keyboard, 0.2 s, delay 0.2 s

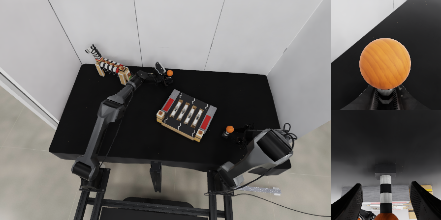R 365 872 354, -55 76 34, -53 0 -85, 56. L 40 887 732, 77 49 40, 47 -1 -89, 15. Camera 922, 2 87 50, 100 -2 0

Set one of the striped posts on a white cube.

L> r12 s1 x15
